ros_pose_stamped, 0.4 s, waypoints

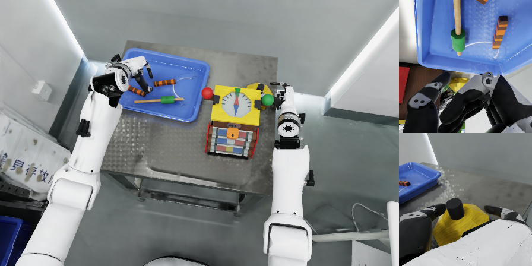R 749 -163 63, 62 73 -29, 71 -68 -19, 54, tips -5 95 216, -4 168 206, -15 117 145, -33 120 143, -51 125 142. L 662 207 109, 21 -67 -71, 95 30 0, 36, tips 86 97 177, 88 163 182, 74 120 126, 90 120 117, 107 125 111. Camera 220 -48 799, 40 9 -91, 21 -98 0
right_pose: {position: {x: 0.7494, y: -0.1626, z: 0.0627}, orientation: {x: -0.760, y: -0.263, z: -0.511, w: 0.304}}
right_gripper: {position: 0.0544}
right_thumb: {thumb_x: -0.0045, thumb_y: 0.0955, thumb_z: 0.2158}
right_index: {index_x: -0.0042, index_y: 0.1684, index_z: 0.2065}
right_middle: {middle_x: -0.0154, middle_y: 0.1168, middle_z: 0.1453}
right_ring: {ring_x: -0.0331, ring_y: 0.1200, ring_z: 0.1432}
right_little: {little_x: -0.0507, little_y: 0.1247, little_z: 0.1425}
left_pose: {position: {x: 0.6616, y: 0.2074, z: 0.1086}, orientation: {x: 0.546, y: 0.746, z: -0.227, w: 0.307}}
left_gripper: {position: 0.0363}
left_thumb: {thumb_x: 0.0864, thumb_y: 0.0966, thumb_z: 0.1772}
left_index: {index_x: 0.0881, index_y: 0.1625, index_z: 0.1824}
left_middle: {middle_x: 0.0742, middle_y: 0.1199, middle_z: 0.1260}
left_ring: {ring_x: 0.0897, ring_y: 0.1205, ring_z: 0.1171}
left_little: {little_x: 0.1074, little_y: 0.1246, little_z: 0.1107}

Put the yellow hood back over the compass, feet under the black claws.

right_pose: {position: {x: 0.7483, y: -0.1637, z: 0.0645}, orientation: {x: -0.759, y: -0.278, z: -0.509, w: 0.297}}
right_gripper: {position: 0.0603}
right_thumb: {thumb_x: -0.0045, thumb_y: 0.0972, thumb_z: 0.2156}
right_index: {index_x: -0.0043, index_y: 0.1673, index_z: 0.2063}
left_pose: {position: {x: 0.6615, y: 0.2075, z: 0.1084}, orientation: {x: 0.546, y: 0.745, z: -0.226, w: 0.308}}
left_gripper: {position: 0.0406}
left_thumb: {thumb_x: 0.0864, thumb_y: 0.0970, thumb_z: 0.1771}
left_index: {index_x: 0.0878, index_y: 0.1608, index_z: 0.1820}
